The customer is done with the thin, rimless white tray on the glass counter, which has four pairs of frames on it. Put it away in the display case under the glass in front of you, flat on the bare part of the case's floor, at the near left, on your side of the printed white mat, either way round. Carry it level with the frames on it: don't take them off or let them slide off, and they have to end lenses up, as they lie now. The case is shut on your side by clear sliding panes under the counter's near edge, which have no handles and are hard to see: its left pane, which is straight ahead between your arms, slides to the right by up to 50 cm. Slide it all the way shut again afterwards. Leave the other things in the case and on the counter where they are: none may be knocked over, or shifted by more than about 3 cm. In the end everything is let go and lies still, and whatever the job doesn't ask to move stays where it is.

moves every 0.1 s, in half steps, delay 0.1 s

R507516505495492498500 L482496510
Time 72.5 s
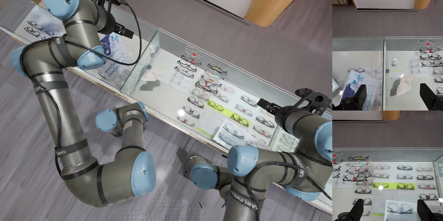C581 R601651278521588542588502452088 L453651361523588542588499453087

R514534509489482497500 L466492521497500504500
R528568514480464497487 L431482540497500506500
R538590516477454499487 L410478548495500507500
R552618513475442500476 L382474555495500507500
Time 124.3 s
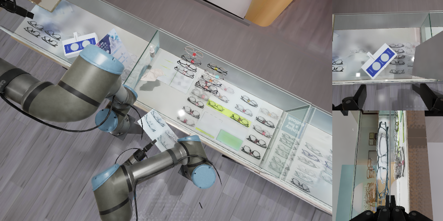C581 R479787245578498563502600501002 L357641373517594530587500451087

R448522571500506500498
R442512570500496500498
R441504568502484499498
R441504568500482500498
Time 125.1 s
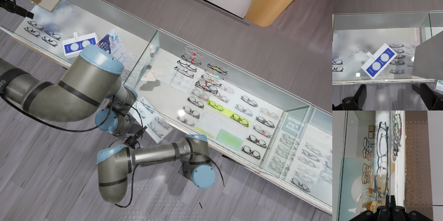C581 R461791268567497574502600502002 L357641373517594530587500451087

R498500560500472500498
R505500563500472500498
R523500572500476500498
R534500575500480500498
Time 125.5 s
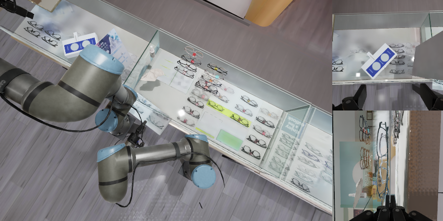C581 R462791278555497584502600502002 L357641373517594530587500451087

R549500574501490502498
R557502567
R554508557496500505498
R546516548491500505498
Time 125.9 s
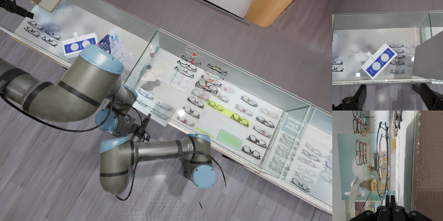C581 R472792292549498587501600502002 L357641373517594530587500451087

R528522530488500507498
R515528519486500508498
R505520509482500510514
R504510507481500510500
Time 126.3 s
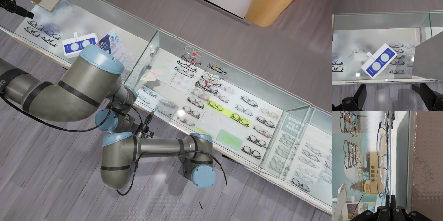C581 R475796296549507587497600494002 L357641373517594530587500451087

R503500505479500511506
R503498505479500511494
R504498507475500513500
R505498509474500514500
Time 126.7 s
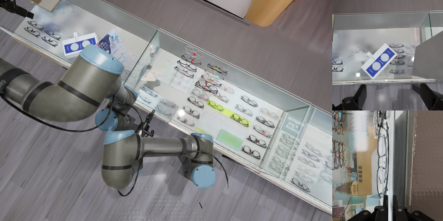C581 R476797297548522585489598481009 L357641373517594530587500451087

R507498512470500516508
R508498514468500517508
R513500520471500518509
R515500524473500517500
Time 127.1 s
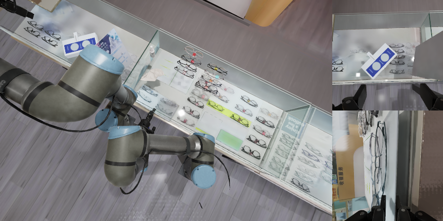C581 R477797300544545578478589461017 L357641373517594530587500451087

R515500524475500513500
R512498523477500512500
R510498518482500510500
R508498514486500508500
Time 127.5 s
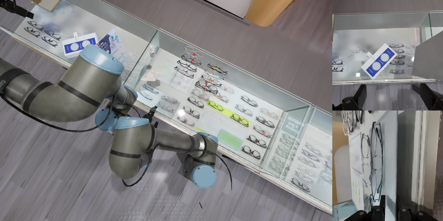C581 R480797304540559570471581449018 L357641373517594530587500451087

R504498507493500504500
hold
hold
hold
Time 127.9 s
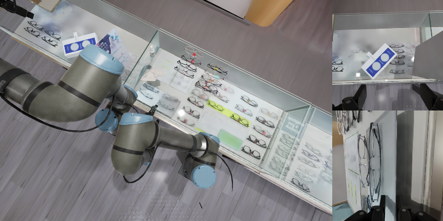C581 R480797305539562569470579446018 L357641373517594530587500451087

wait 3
R495500491
R491500484
R489500479
R489500479
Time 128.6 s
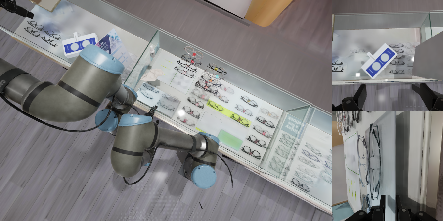C581 R479797303539562569470579446018 L357641373517594530587500451087

R486500474
R482498467
R474492452500500500493
R468488440500500500493
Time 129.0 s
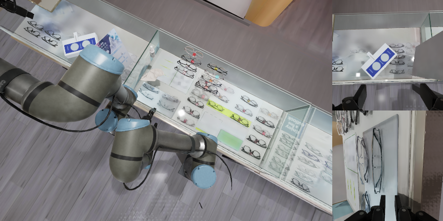C581 R476796298539562569470579446018 L357641373517594530587500451087

R470488444500500500490
R475490454
R488496477
R493498490
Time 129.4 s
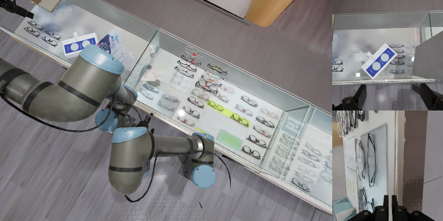C581 R471794289539561569470579446008 L357641373517594530587500451087

hold
hold
R509500495495500496500
R518500490492500493500
R536500478483502486500
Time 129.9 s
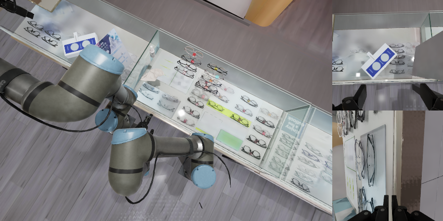C581 R472794288540562567471578445008 L357641373517594530587500451087

R550500471480502484500
R564498463474504478500
R569496460472504474500
R571496459470504473495
